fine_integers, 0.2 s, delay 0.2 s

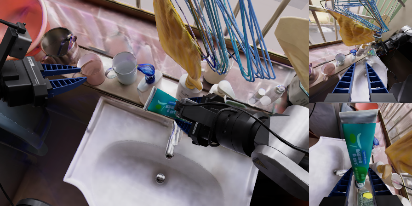R 381 47 211, 18 67 -72, 96 2 26, 41. L 320 281 353, 63 -62 -47, -52 -78 34, 31. Camera 165 34 859, 31 13 -94, 39 -92 0
38068,4724,21070,-17491,-19768,-9582,4139,32023,28058,35259,22449,-4404,11499,3063

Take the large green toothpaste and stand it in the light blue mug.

36988,10851,21969,-18408,-17271,-10203,0,32025,28079,35252,22443,-4407,11501,3196
